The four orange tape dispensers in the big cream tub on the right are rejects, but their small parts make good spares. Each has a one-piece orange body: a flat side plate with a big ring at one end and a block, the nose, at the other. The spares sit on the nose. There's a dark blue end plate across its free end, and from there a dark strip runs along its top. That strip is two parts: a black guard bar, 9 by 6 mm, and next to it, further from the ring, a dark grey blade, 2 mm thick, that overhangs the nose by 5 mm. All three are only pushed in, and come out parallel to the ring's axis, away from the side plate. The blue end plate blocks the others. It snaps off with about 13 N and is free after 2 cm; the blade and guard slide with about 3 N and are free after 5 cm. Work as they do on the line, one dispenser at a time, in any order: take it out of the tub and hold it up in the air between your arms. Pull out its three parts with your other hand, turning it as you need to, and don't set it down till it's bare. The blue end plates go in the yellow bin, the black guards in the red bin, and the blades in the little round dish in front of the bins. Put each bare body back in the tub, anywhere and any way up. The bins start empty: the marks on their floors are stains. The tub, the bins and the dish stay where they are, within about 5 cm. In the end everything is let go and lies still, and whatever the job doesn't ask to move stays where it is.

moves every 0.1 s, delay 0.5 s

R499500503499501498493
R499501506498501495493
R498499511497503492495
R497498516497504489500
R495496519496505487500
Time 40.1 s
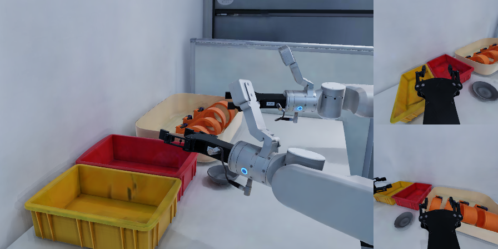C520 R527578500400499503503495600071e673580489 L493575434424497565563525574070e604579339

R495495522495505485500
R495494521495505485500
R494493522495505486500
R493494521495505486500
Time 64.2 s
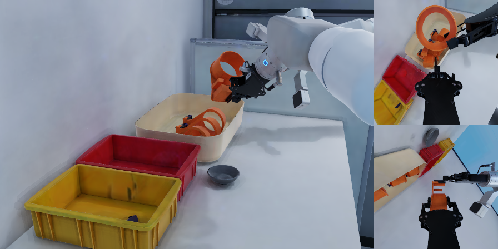C520 R534563503416516448532437429053e667529537 L528573483464567565593524527001e556530360

L506487488e499485487
R500499498 L502494493
L501499497
L501502499
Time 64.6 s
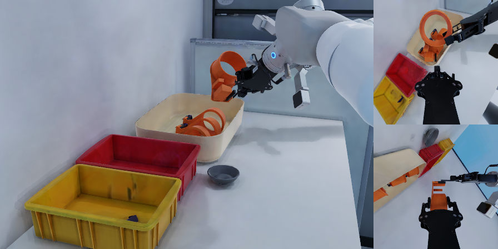C520 R534563503416516448532438429053e667529537 L532566477464567565593524527001e556529355

L501502499
hold
hold
hold
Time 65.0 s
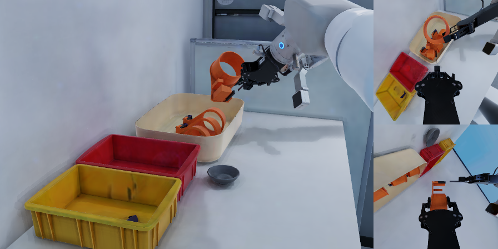C520 R534563503416516449531438428053e667529537 L533562474464566566593524527001e555526352

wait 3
L499506498
L497513496
L494524492
L493531489
L493534487499498499499
L493534487
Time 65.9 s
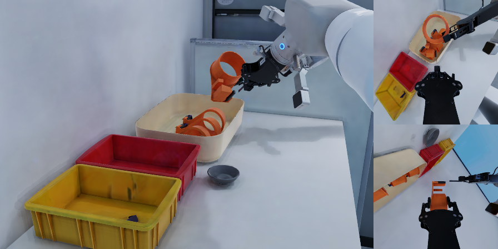C520 R534563503416516448532438429053e667529537 L533563474464566566593524527001e555526351

L493534488
L492534487
L492534487499498499499
L492534488
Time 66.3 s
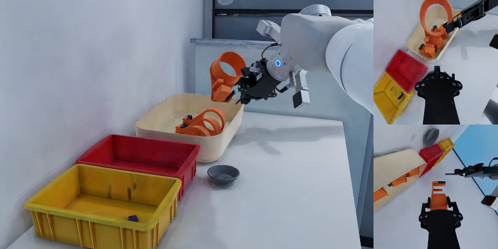C520 R534563503416516448532438429053e667529537 L531572471464566566593524527001e556528348

L493534488
L493534487
L492534486
L492533486499498499499
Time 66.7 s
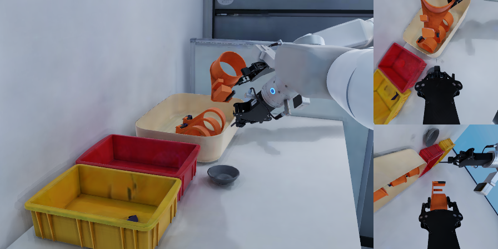C520 R534563503416516448532438429053e667529537 L528584467464566565593524528001e558532344

L492527487
L494520490
L495514492
L496511493e504507496
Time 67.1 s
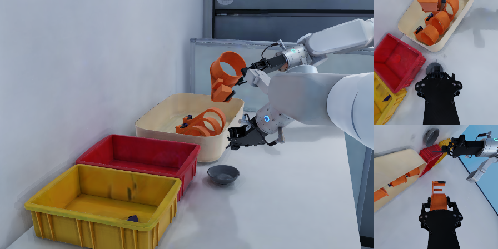C520 R534563503416516448532438429053e667529537 L525597463463566565593523529001e560536342

L498508495500500501514e504507497
L499505497500500500511
L499501499500500500508
L499499500
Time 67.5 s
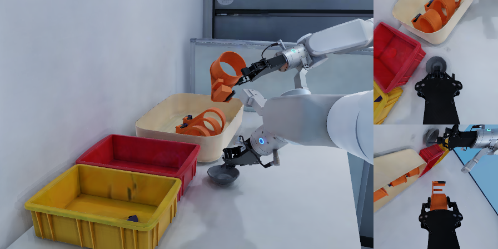C520 R534563503416516448532438429053e667529537 L523606458463567564593522530001e561538341

L499496501499501502500
L500494502498503504500
L501489506496508508500
L503485508494511510500
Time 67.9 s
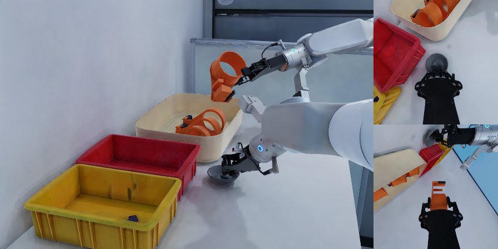C520 R534563503416516448532438429053e667529537 L522609457463567564593523530010e562540340

L503480511493512512508
L504479512493513513508
L504479512493513513505
L503479511493513513500
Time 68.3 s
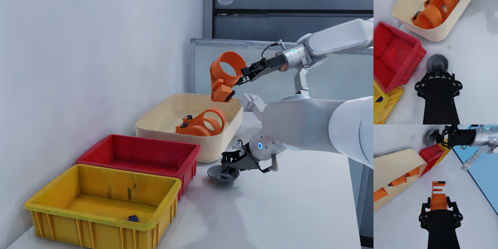C520 R534563503416516448532438429053e667529537 L522607458463567564593529524011e561537341

L504479512493513513500
L504479512493513513500
L504479512493514513500
L503479511493513513500
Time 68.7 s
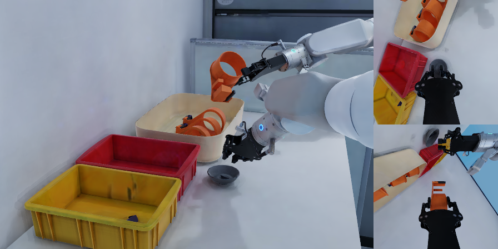C520 R534563503416516448532438429053e667529537 L524600461463567564590544507017e559532343

L503479512493513513500
L504479512493513513500
L503478512494513513500e498480510
L504478512494514513500e499480510
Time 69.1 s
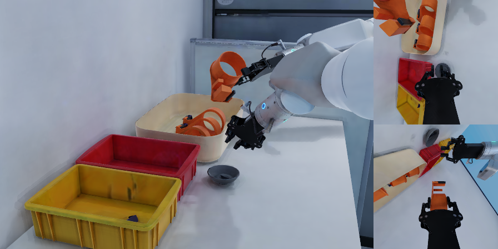C520 R534563503416516448532438429053e667529537 L526592465463567565580559485018e556523347

L504480512493513513500
L504479512493513513500
L504479512493513513500
L503479511493513513500
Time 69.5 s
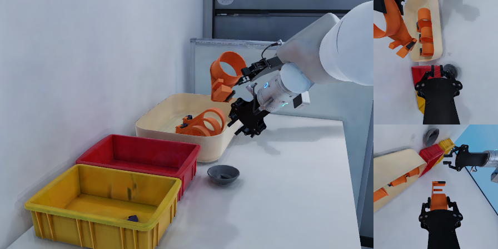C520 R534563503416516448532438429053e667529537 L527585469463567565563569465018e555514351

L503479512493513513500
L502478512493513513500
L502479511494512513500
L501480510494512512500
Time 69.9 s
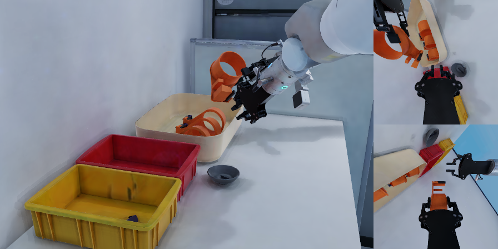C520 R534563503416516448532438429053e667529537 L529576474464567565539574446018e555504356

L502487508495509509500
L500489506498505507500
L501496503499503503500
L500499501
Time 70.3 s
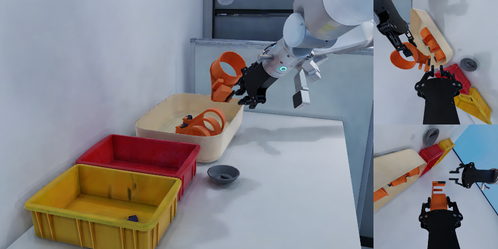C520 R534563503416516448532438429053e667529537 L531568478464567566515573434018e556495360

hold
hold
hold
L498502504
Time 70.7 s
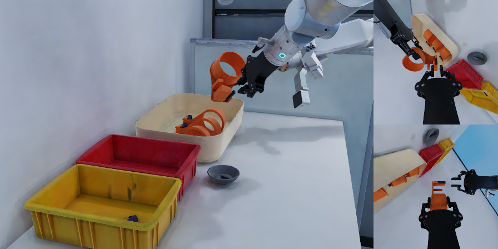C520 R534563503416516448532438429053e667529537 L532564480464566566503571430018e558490362

L497506507501500502500
L497510509
L496512509
L495510509
L496510509
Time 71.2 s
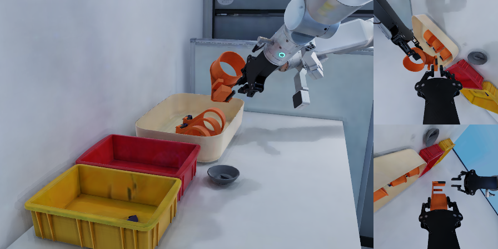C520 R534563503416516448532438429053e667529537 L531564481464566566502571430018e558490363

L497509508
L497508508
L499505505500500500482
L500502502500500500482
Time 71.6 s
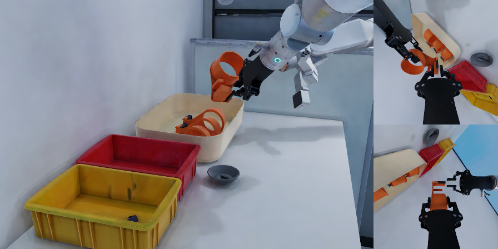C520 R534563503416516448532438429053e667529537 L529568484463565566501572430018e557493367

L500500501501500500491
L500500501501500500492
L501500501500500500492
L501500501500500500492
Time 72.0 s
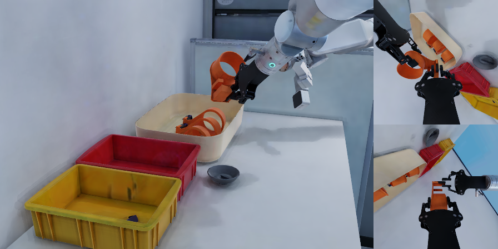C520 R534563503416516448532437429053e667529537 L528571487463565566501571430009e557494369

L504495495
L506489490
L510482483
R500501503 L513477480
